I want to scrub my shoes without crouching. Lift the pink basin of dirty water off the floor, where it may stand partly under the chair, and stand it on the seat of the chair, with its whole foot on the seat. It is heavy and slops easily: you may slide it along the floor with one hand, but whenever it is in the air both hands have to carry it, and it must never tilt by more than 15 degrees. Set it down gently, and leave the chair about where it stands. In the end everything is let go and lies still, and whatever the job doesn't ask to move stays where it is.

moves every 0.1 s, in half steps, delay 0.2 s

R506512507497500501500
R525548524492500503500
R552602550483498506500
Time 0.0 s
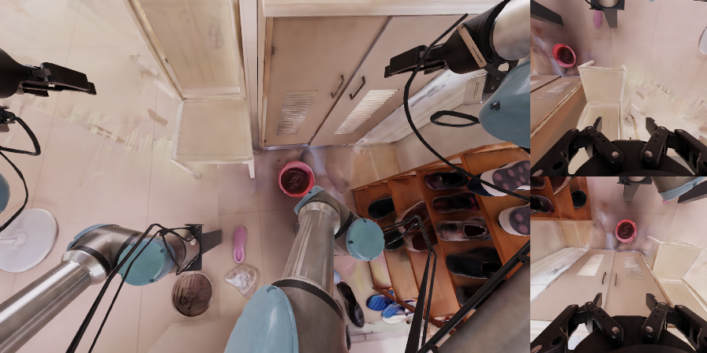C576 R584577331497587550401503490088 L403582320495588547400499492088

R575672573472496511500
R591742586462496516500
R572710570469496514500
R568758562463494518500
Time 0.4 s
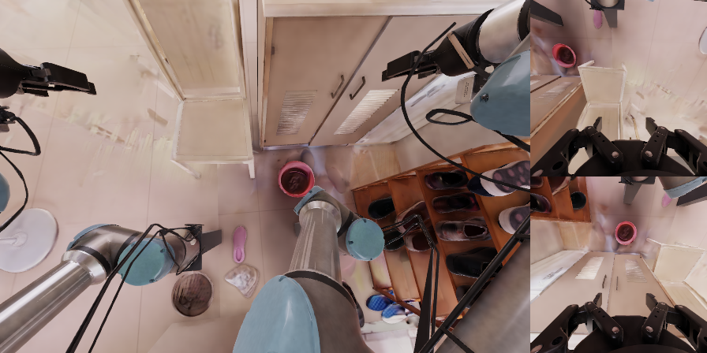C576 R589587336495589545401499490088 L403582320495588547400499492088

R545696539472496513500
R540746530464494516500
R528790511459492519500
R519742505466494515500
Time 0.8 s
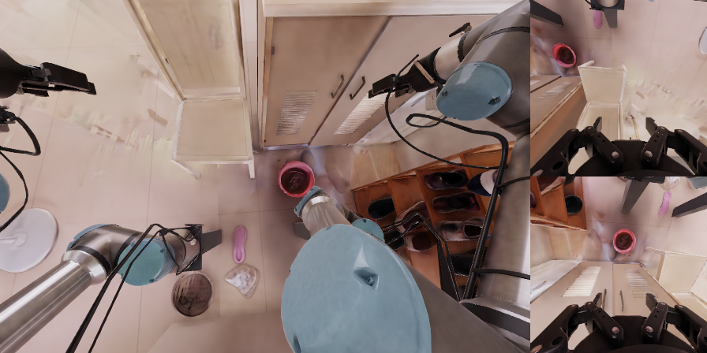C576 R598615344488594531401491489088 L403582320495588547400499492088

R505772482462492516500
R489776462461492517500
R484718462469492514500
R474714450469492514500
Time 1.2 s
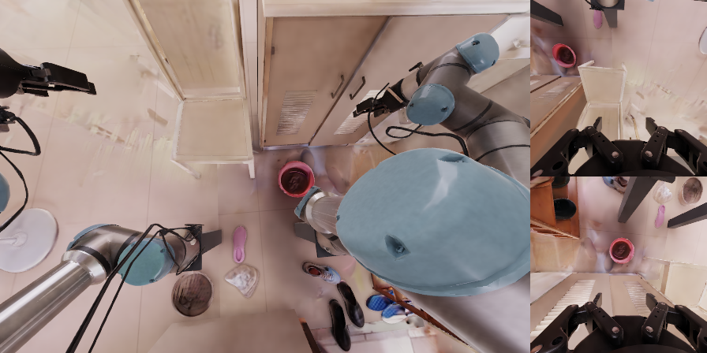C576 R601646346481597516402483488088 L403582320495588547400499492088

R470686444472492513500
R472652449477494510500
R478606462483496506500
R484564475490498505500
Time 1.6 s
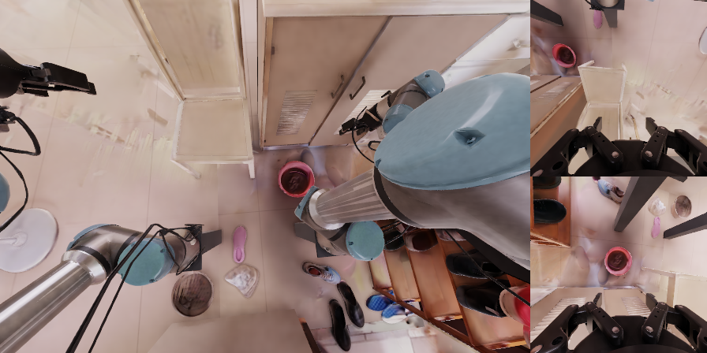C576 R598672340475597503404476487088 L403582320495588547400499492088

R490534486495498502500
R495516492
R497508497
R499504497
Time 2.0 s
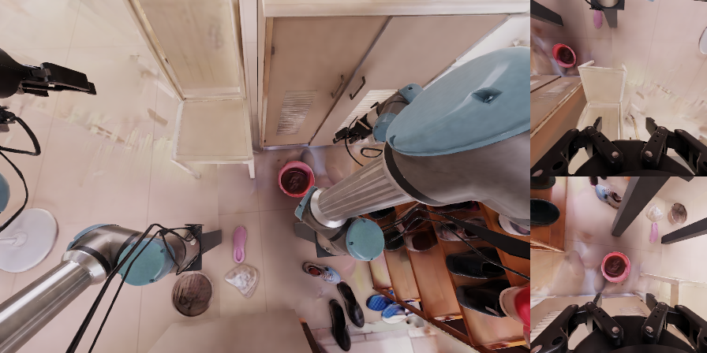C576 R596682337473596497405473488088 L403582320495588547400499492088

hold
hold
hold
hold
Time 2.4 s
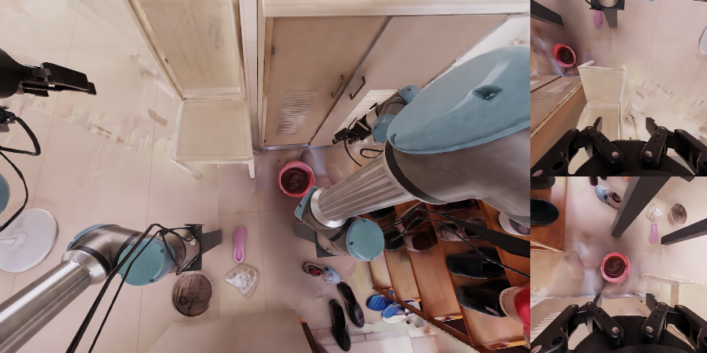C576 R596683336473596497405472487088 L403582320495588547400499492088

hold
R503504503
R511520511
R524546522
R538580534
R553616546
R562654551
R566690551
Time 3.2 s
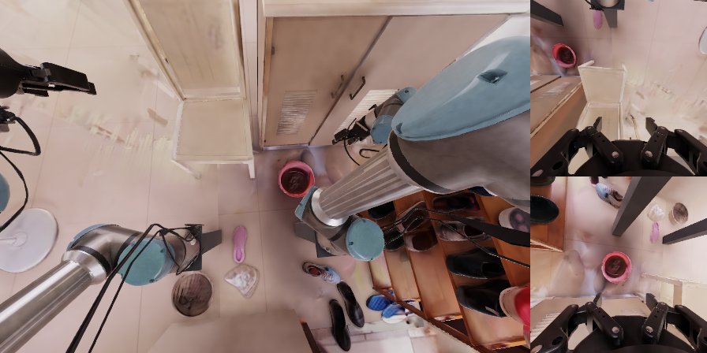C576 R598688338472596496405472487088 L403582320495588547400499492088

R567724545
R561752532
R544702519
R533716504
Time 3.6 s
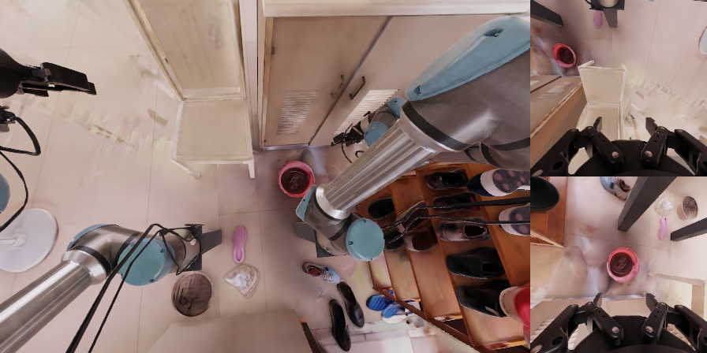C576 R606709344472596496405472487088 L403582320495588547400499492088

R521730489
R508756473
R504706474
R490712458
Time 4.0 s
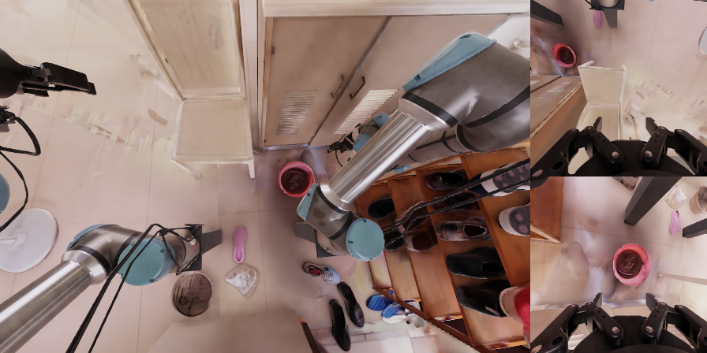C576 R610736345472596496405472487088 L403582320495588547400499492088

R480710445
R468716432
R458710424
R454690425
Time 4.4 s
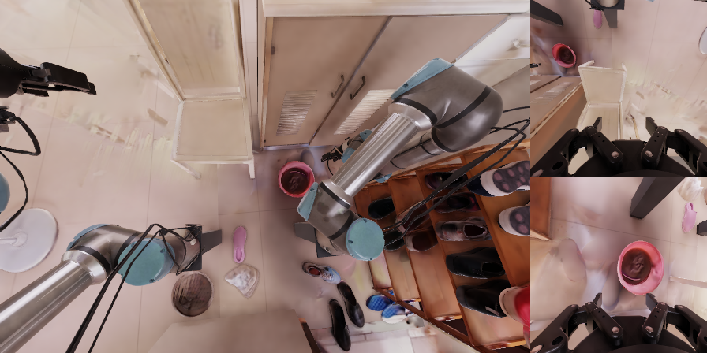C576 R610762341472596496405472487088 L403582320495588547400499492088

R455656432
R465614446
R476574463
R487542478
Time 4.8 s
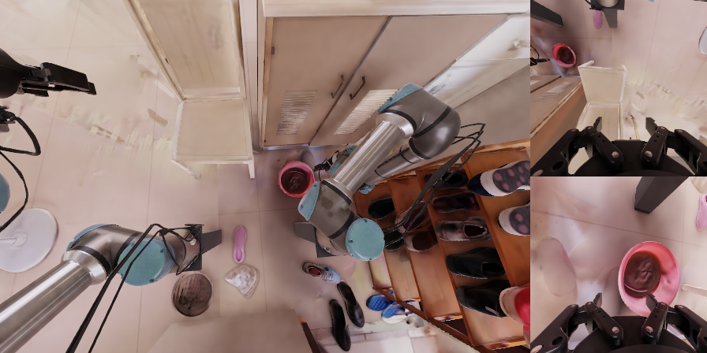C576 R604785332473596496405472487088 L403582320495588547400499492088

R493522489
R498510495
R500506500
R500502500
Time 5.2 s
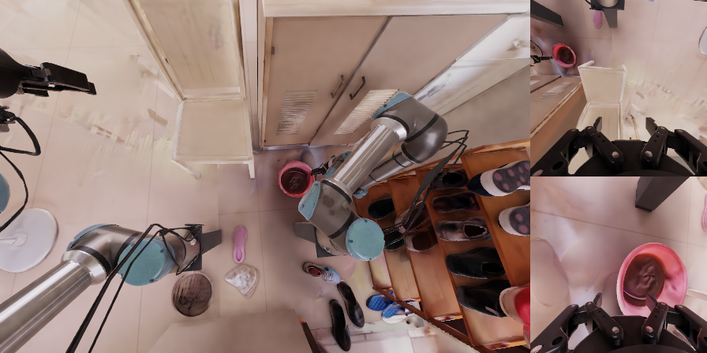C576 R602792328473596496405472487088 L403582320495588547400499492088

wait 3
L509508510
L532530540497500497500
L572568581493502495500
L620618623488502491500
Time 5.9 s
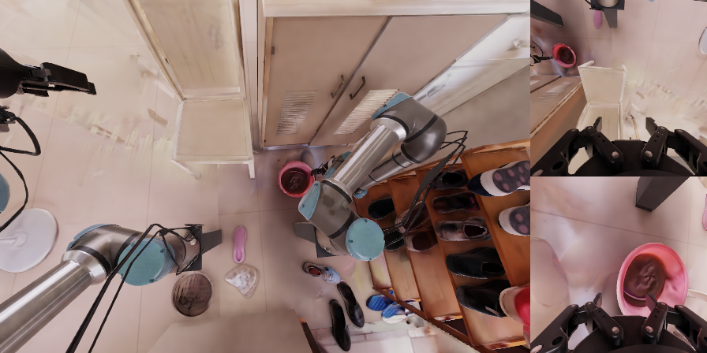C576 R602793328473596497405472487088 L404582320495588547400499492088

L673672653485502490500
L649650625486502491500
L685692626483502489500
L641646586488502493500
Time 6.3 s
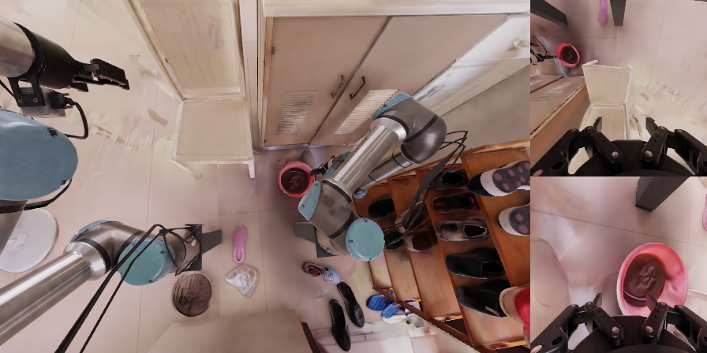C576 R602793328473596497405472487088 L416594333498590543400501492088

L680694583484502492500
L639652557487502495500
L680706549483502494500
L640662532487500495500
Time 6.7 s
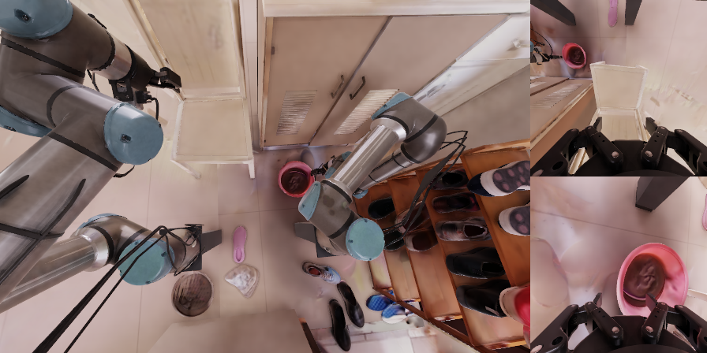C576 R602793328473596497405472487088 L435614346501593538400504493088

L673712517484500496500
L633666506488500498500
L658710485485500499500
L618662483487500499500
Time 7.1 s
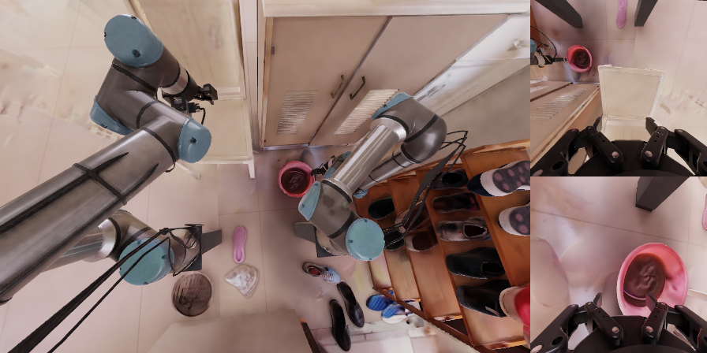C576 R602793328473596497405472487088 L454635351504595532400506493088

L635698461485500499500
L635716442485500501500
L608676447487500499500
L601676436487500501500
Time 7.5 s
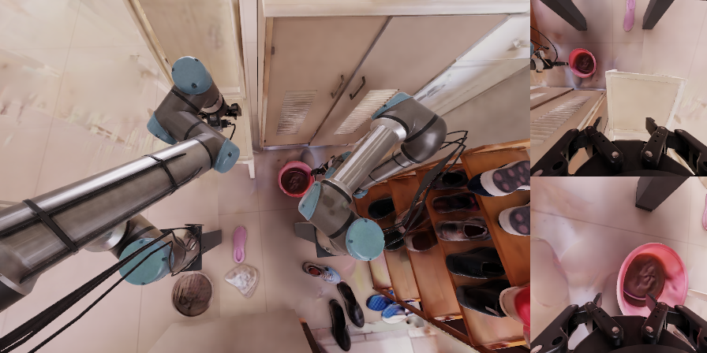C576 R602793328473596497405472487088 L470658349504596527400506493088

L582656435489500502500
L564626443491500501500
L542590456493500502500
L526554471
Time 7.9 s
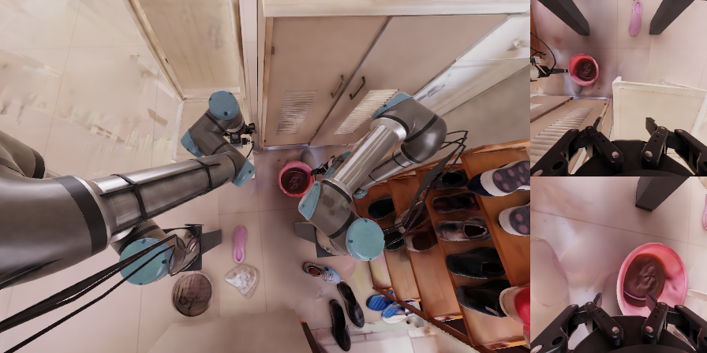C576 R602793328473596497405472487088 L483679342504598522400505492088

L513530483
L507514492
L504508495
L501504496
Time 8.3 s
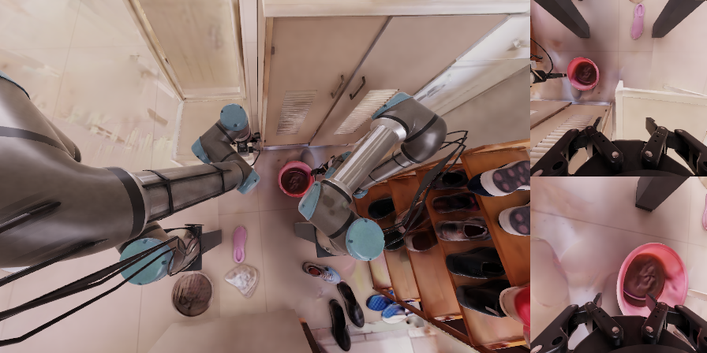C576 R602793328473596497405472487088 L487687338503598520400505492088

hold
hold
hold
hold
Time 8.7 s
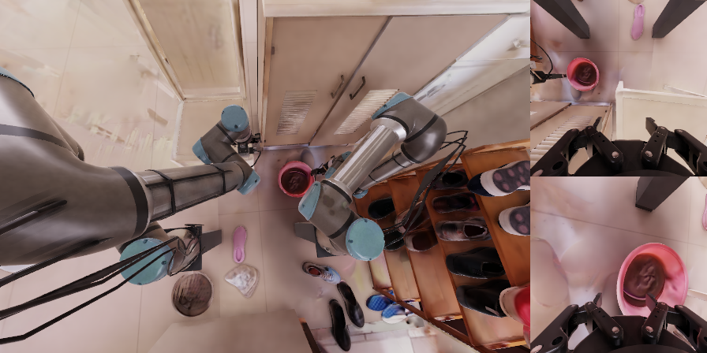C576 R602793328473596497405472487088 L487688337503598519400505492088

hold
L507504505
L524518509501500498500
L554542516500500496500
L588572523499500491500
L620608527496498488500
L646644526495498485500
L666682520491498484500
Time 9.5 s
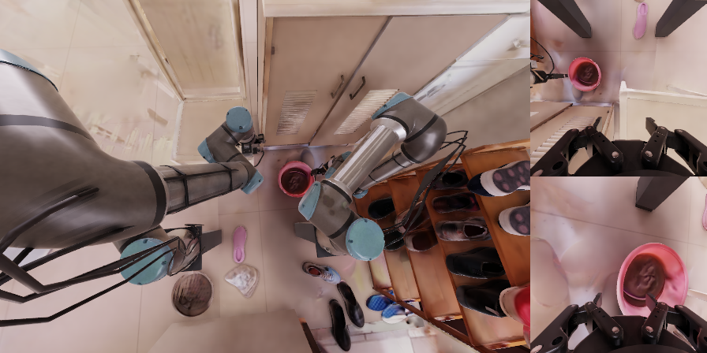C576 R602793328473596497405472487088 L493693339505598519401506492088

L632650512494498487500
L636678502492498486500
L637704488490500486500
L641742472489500483500
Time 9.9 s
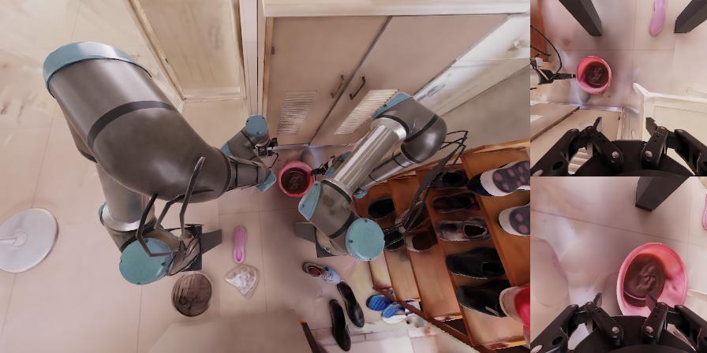C576 R602793328473596497405472487088 L510711341510598516401512491088

L611700474490500486500
L601720459490500486500
L585734445490498486500
L563686451492498488500
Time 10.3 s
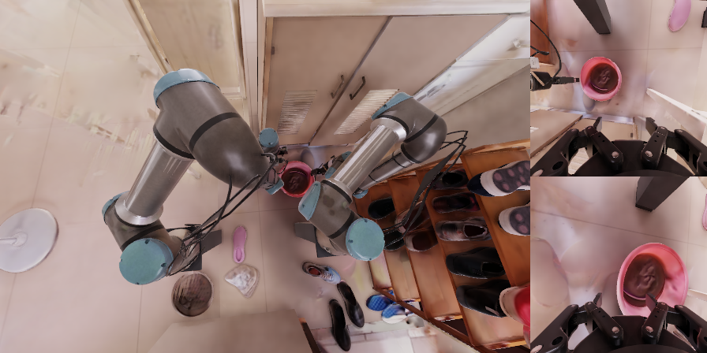C576 R602793328473596497405472487088 L526736339516598512402518490088

L554704437492498488500
L540708428490500488500
L531714420490500488500
L519704417489500489500
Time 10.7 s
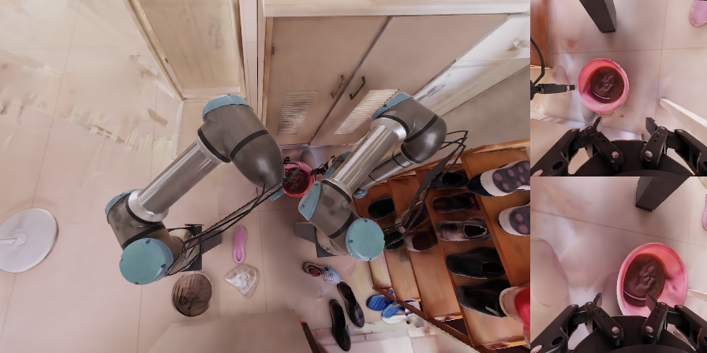C576 R602793328473596497405472487088 L535760333521597509403522489088

L508676424491500490500
L501632441494500493500
L498586461
L498550476
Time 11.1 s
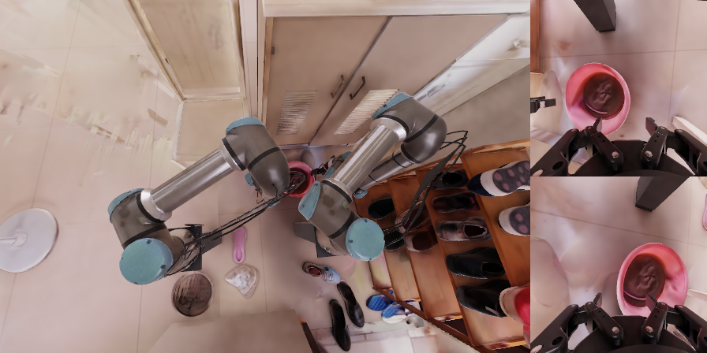C576 R602793328473596497405472487088 L537784324526596505404526488088

L500526489
L500512494
L501506498
hold
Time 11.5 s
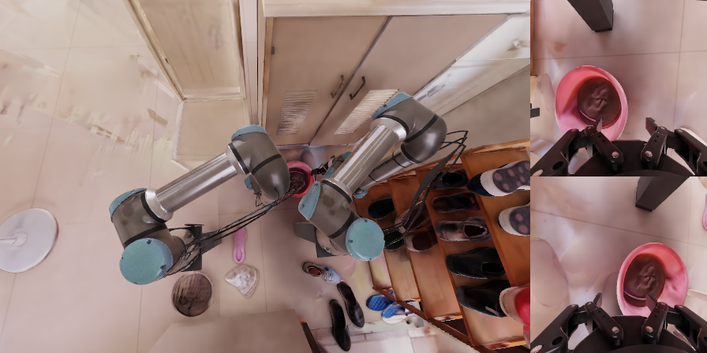C576 R602793328473596497405472487088 L537792320527596504405527488088

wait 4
R497512501 L504510501
R497522501 L506520502
R495532502 L510530502
R493538502 L510538502
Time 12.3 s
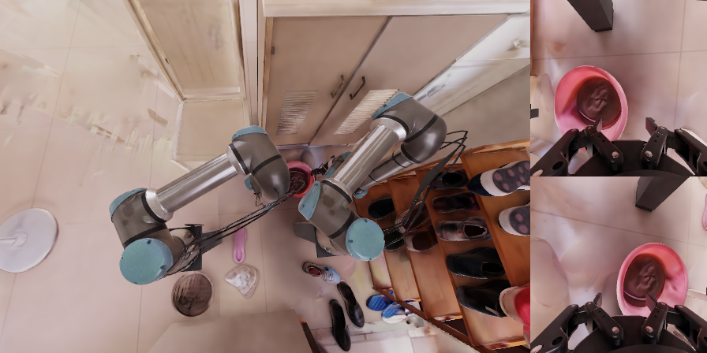C576 R602793328473596497405472487088 L537793320527596504405528488088

R493540502 L512540502
R491542501 L510542502
R493532502 L507532503
R493532502 L507532503
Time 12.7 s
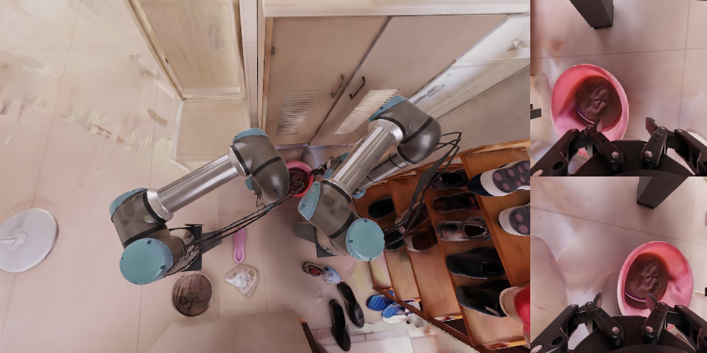C576 R601797328473596496405472487088 L539797320527596504405528488088

R493530502 L507530503
R493528502 L506528500
R493526502500500500487 L506528500500500500487
R494526500500500500487 L506526500500500500487
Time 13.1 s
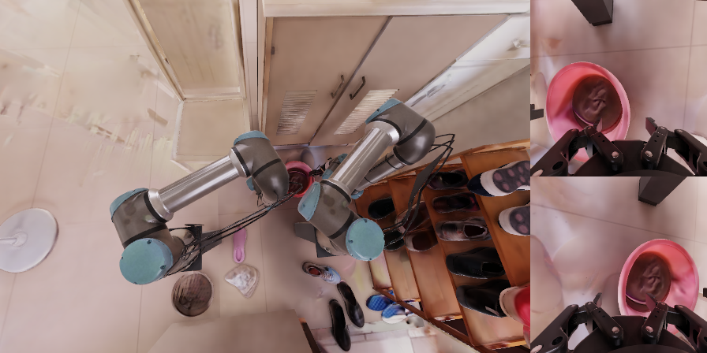C576 R600801328473596496405472487088 L540801321528596504405528488088

R494524500500500500487 L506524500500500500487
R496522500 L504522501
R496520500500500500485 L504520501499500502483
R496518500500500500487 L504520501499500502487
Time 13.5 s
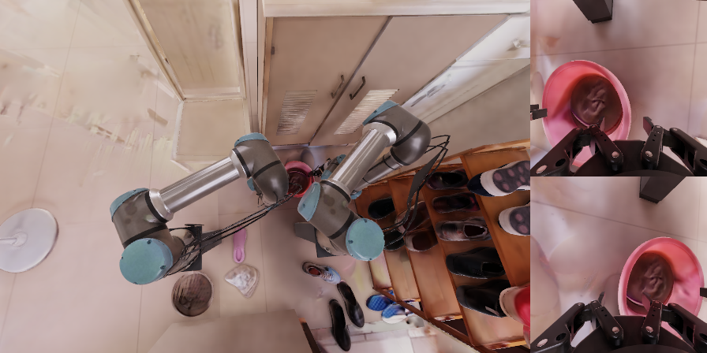C576 R600804328473596496405472487075 L541804321528596504405528488077

R496516500500500500487 L504518501499500502487
R496516500500500500487 L502516501500500500487
R496514500 L502514501500500500495
R496512500 L502514501
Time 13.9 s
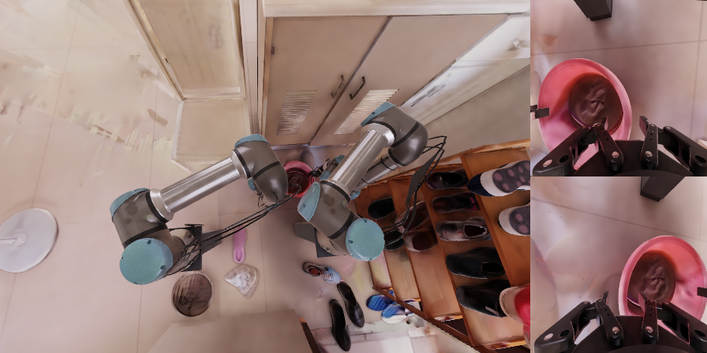C576 R599806328473596496405472487062 L542806321527596504405528488064

R497510501 L503512499
R497510501500500500487 L503510499500500500487
R497508501500500500487 L503510499500500500487
R497508501500500500487 L500508500500500500487
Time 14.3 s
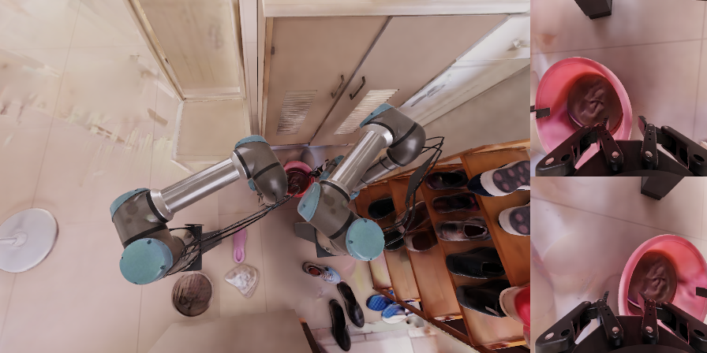C576 R599808328473596496405472487061 L542808321528596504405528488062

R497508501 L500508500
R497508501 L500508500499500502495
R497508501 L502508501
R497508501 L502508501
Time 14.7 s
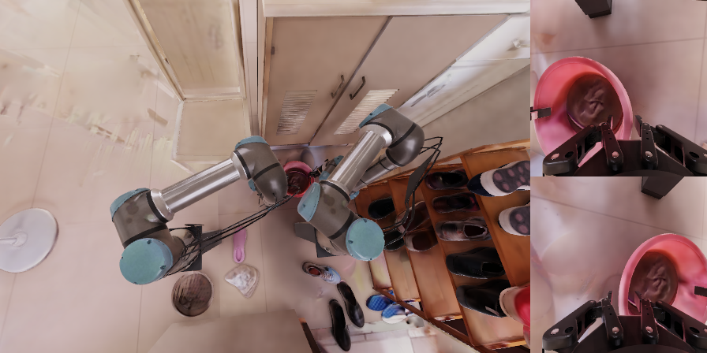C576 R599809328473596496405472487048 L542809321528596504405528488049

R496508500 L502510501
R496508500 L500510500
R497508501 L500510500
R498508499 L500508500
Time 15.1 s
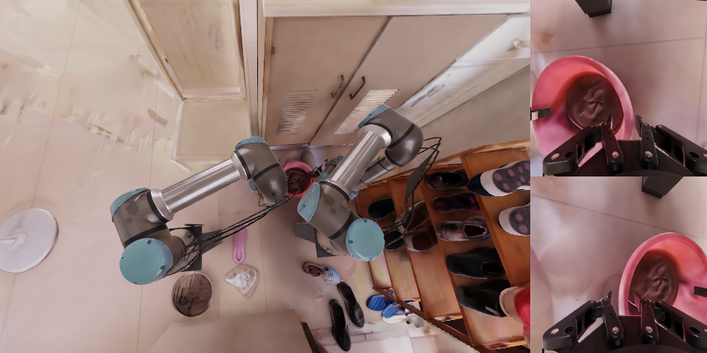C576 R598810328473596496405472487048 L543810321527596503405527488049

R498506499500500500460 L500506500500500500460
R500504500500500500460 L500504500500500500460
R500502500500500500460 L500502500500500500460
hold
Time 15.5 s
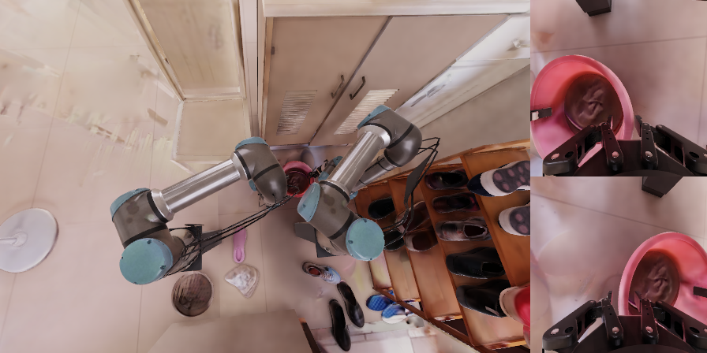C576 R598811328473596496405472487048 L543811321527596503405527488049

R499502502500500500466 L500500500500500500463
R500502500500500500481 L500500500500500500477
R500500500500500500492 L498500499500500500491
R500500500500500500492 L498500499500500500492
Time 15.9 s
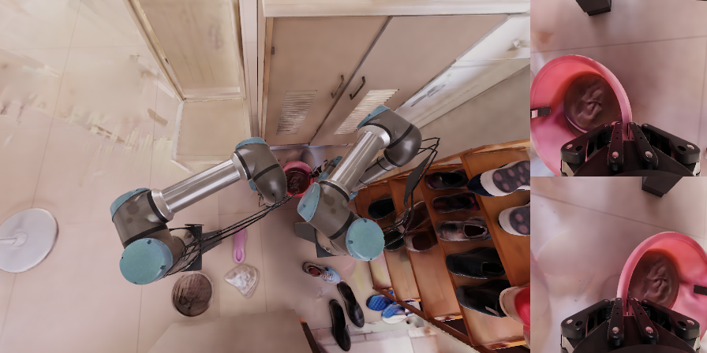C576 R598811328473596496405472487008 L543811321527596503405527488009

R500500500500500500493 L498500499500500500494
R500500500500500500493 L498500499500500500494
R502500501500500500493 L498500499500500500494
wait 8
R502494501 L498496499
R502490501 L498490499
R500480500 L496480500
R499470502 L497472501
R500460504 L497462501
